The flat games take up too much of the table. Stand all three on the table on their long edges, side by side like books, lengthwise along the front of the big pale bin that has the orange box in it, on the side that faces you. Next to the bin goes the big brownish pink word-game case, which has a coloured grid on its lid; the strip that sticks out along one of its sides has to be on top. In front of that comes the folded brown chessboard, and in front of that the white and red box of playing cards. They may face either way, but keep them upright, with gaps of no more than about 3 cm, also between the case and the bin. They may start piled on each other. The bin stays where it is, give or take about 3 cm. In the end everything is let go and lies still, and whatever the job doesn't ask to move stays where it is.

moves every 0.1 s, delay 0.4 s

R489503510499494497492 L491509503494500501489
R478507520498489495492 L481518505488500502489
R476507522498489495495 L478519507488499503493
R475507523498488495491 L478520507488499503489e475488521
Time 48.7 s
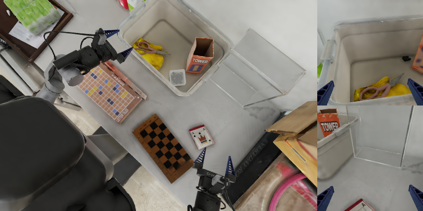C582 R561691228533526591594500465104e494629133 L464691354575525561563500422103e364686268

R473508524498487494492 L477521507486499502489e473486523
R475507522499488495500 L477521507488499503493
R475507522499488495491 L477520506488499503488
R473508523498487494492 L476520505486499503489
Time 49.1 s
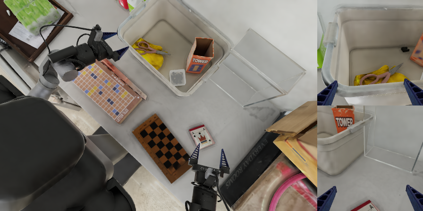C582 R554694234523527594597493478094e497630134 L458697355575535556563489423091e359684272

R475508520498488495495 L477518505488499503494
R475509519498488495491 L477518505487499502488
R473510520498486494492 L474521504485499502489
R477508518498488495500 L476518505488499503493
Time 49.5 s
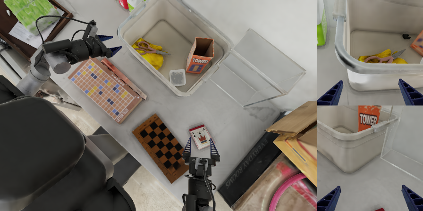C582 R544697243508528596599485496083e501632137 L450705357573548549564476427076e351679280

R477508518498489494491 L477517503488500503488
R473511519498487493491 L475517502486500503489
R476508517498488495495 L477515504489499503494
R477510516498488495492 L476515503488499503489
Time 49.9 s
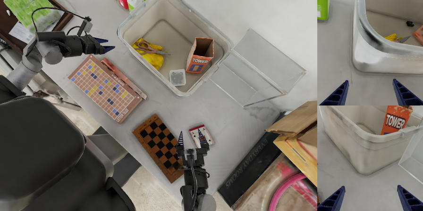C582 R533701251493531595596477514073e507634141 L441712358572558539565464433062e345674286

R473512518498486494492 L474518501485499503489
R479510514498489495495 L478514504489499503493
R480510513498489495491 L478512502488499502488
R475513515497486494492 L475512500484499502489
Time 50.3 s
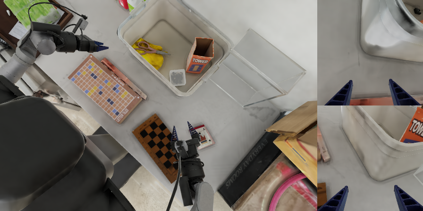C582 R524705258480535591590470531062e513636146 L432719358570567527566455441050e342670291

R480510513498489495495 L478510502488499502493
R480510514499489495491 L479510502489499502488
R475514515498486493492 L474513500485500503489
R480509512498489495500 L479511502488500502494
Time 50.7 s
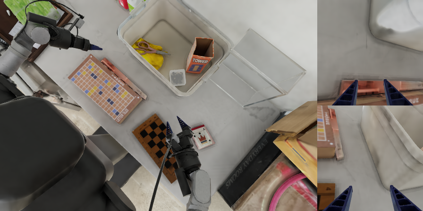C582 R514710264467541585580464548051e518638153 L423724358567573513568446451035e341666296

R481511512498489495491 L479509501487499502488
R476516513497485493491 L472510498483499503489
R472517516497482492487 L467511500481499504483
R473517516497482492492 L468512499480499503489
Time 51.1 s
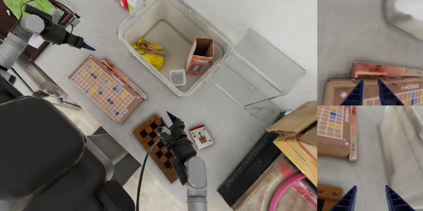C582 R505714270456546577567460562041e524640162 L413729358565576499570440462021e342663303

R474518515497482492488 L481507501488499502500
R476518514497482492491 L494502502497498501500
R487510509498489495495
R490509507499491495492
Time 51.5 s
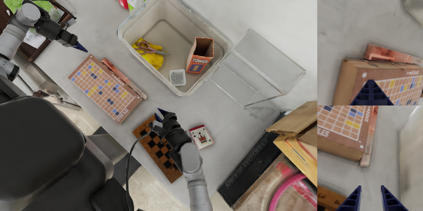C582 R495721275446554564548457576027e528642173 L402733357562576481573435478001e347661312

R488513506498489494493
R485511508498489496500
R494506505499494497500
R496505503499495497491
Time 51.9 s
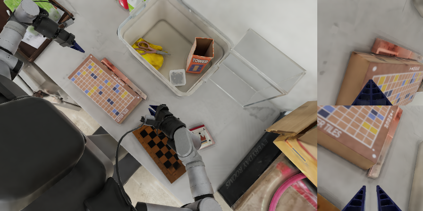C582 R487727280440562551527456586015e531645186 L399734357561576477574435483000e351660316

R494506503499494497491
R492506505499495498500
R495505503499496498500
R496504502499496498500
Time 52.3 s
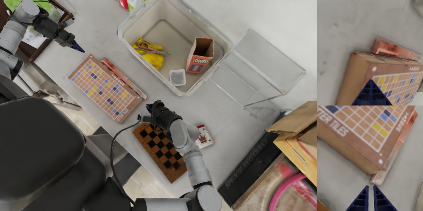C582 R483731282438567541513457589001e531647195 L399734357561576477574435483000e351660316

R496504502499497498500
R496504502499497499500
R496503502499497499500
R497503503499497499500
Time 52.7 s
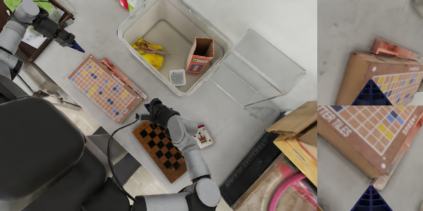C582 R481732283437569537506457590000e530647199 L399734357561576477574435483000e351660316

R498502502
hold
hold
hold
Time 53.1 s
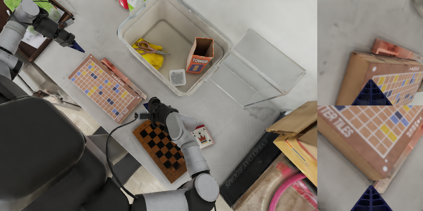C582 R479734284437570533502458591000e530648202 L399734357561576477574435483000e351660316

R497514501 L499514499
R494528501 L497527497
R492536500 L497534495
R494536501 L497534496
R493528503 L502526495
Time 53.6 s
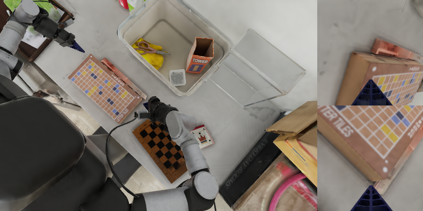C582 R479735285437571532500459591000e529649203 L399735357561576477574435482000e352660316

R493521505 L505519493
R491513508 L508511492
R491508508 L509507490
R492503507 L508503491
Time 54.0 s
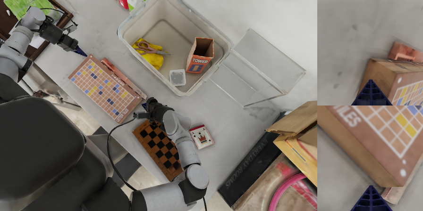C582 R476747286437571532500459591000e524657207 L398747356561576477574435482000e358663318

R491499508 L509501490
R492496510 L511499492
R493494511 L512497493498502498500
R495490514 L514493496498502497500
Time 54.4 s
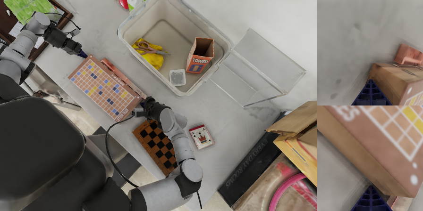C582 R473753288437571532500459591000e521661210 L400751354561576478575436483000e359665316

R498486517 L517489499498502497500
R499480519503500501500 L519484502498502497500
R500476521503500502500 L519481505498502498500
R500474522503500502500 L519480504498502497500
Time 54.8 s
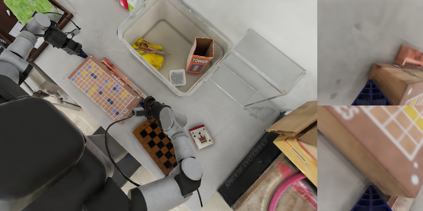C582 R474753288438572530500461592000e521660211 L400751354560578479576437483000e357666315

R500474522503501502500 L519479504499502497500
R500473521503501502500 L518479503498502497500
R498471520503500503500 L518478503499503497500
R496470518503500503500 L516477502499502497500
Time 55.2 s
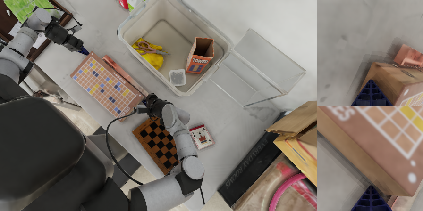C582 R477749291439573530499461592000e522658213 L404747358560577479576437484000e358664317

R496470518503500503500 L516476501499502497500
R493469515503500502500 L513476498498502497500
R492469513503500502500 L512476497498502497500
R488469510503499502500 L508476493499502497500
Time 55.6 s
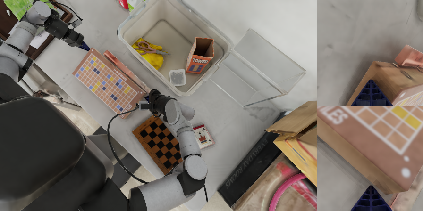C582 R481742295439573530499461592000e524654214 L407740361560577479576437483000e358662319

R486469507503499503500 L506475490499502497500
R483470503503499503500 L503477486498502498500
R481472501503500503500 L501479484498503497500
R479474499504499502500 L499481482499503497500
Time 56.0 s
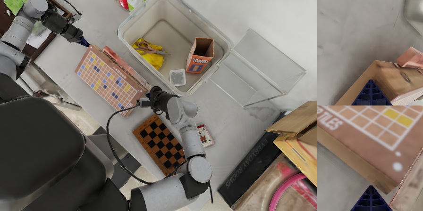C582 R483734297439573531500461592000e527650214 L409732363560577479576437484000e356660320

R478476497503499502500 L498482481499502497500
R477478496503499502500 L497483480498502497500
R476479495503499503500 L497485479498502498500e483492490
R475481494503499503500 L496486479498503498500e483491490
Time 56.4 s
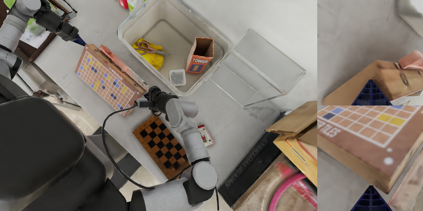C582 R480727294439573531500461592000e530645211 L406724360560577479576437483000e350658316

R475482494503499503500 L497488479498503497500
R475483493503499503500 L497489479498502497500
R476484493503499503500 L497489478498502497500
R476485493502499502500 L497490478498502497500
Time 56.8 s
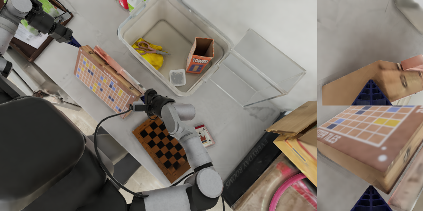C582 R476722290439573531500461592000e532641207 L402719355560578480576437484000e343656312

R477486493502499502500 L498491478498502497500
R477487493503498503500 L498492479498503497500
R477487493503499503500 L498493478497503497500
R477488493502499503500 L498494478497503497500
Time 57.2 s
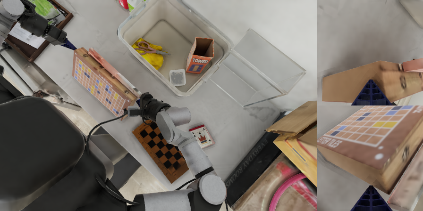C582 R471719285439573531500461592000e533639204 L397716351560578480576437483000e337653307

R476489492502499503500 L497494477498503497500e490494488
R476490493502499503500 L497495476500503495500e488496480
R476491491502499504500 L497496476503503493500
R500500500500500500500 L500500500500500500500
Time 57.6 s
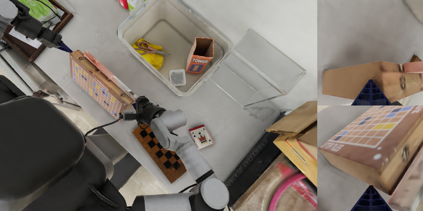C582 R467717281440573531500461592000e534637202 L393715346560578480576437483000e333652302

R500500500 L500500500500500500500
R504500503 L498500494503501498500
L498500498
R502500503
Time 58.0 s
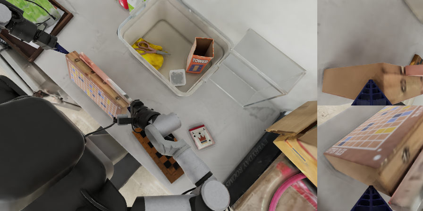C582 R462715277438572531500460592000e534636200 L390714346561578483575437482000e330651298

hold
hold
hold
hold
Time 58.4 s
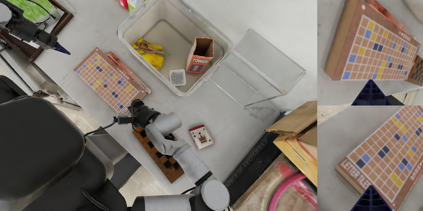C582 R462715278439573532500460592000e534636201 L390714345561578484575437481000e331651298

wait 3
R509508506501500501500 L507509510499498499500
R519516513 L514518520497495498500
R524520516500502502500 L515520522497494498500
R523520516 L515520522497493498500
R523521515501502502500 L515520522497493497500
R521518514 L514519521498494498500
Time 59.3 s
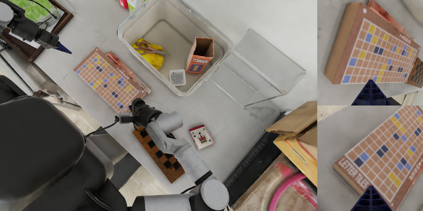C582 R464717280438572532499459591000e534638201 L392716348562577485575436483000e332653300

R514512508 L509512513499496499500
R511509508 L507509510499497499500
R511509507500501501500 L507510511498497499500
R511509507 L507510511498497499500
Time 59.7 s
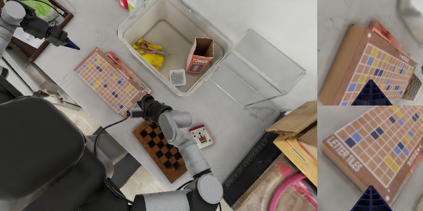C582 R473725286437570533501458591000e531644203 L398724357566574488574433492000e340657307

R509508505 L506508508
R507507504500500501500 L504507506499498499500
R506506503 L504505506
R505505503 L502504504
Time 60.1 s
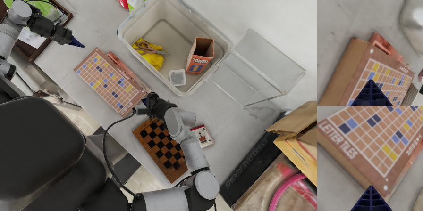C582 R478728289436569534503457590000e530648204 L401728362567573490573432497000e345660311

R504503503 L502503504500499500500
R504503502501501500500 L502504503499498500500
R503503502 L503504503
R503504501 L502504503
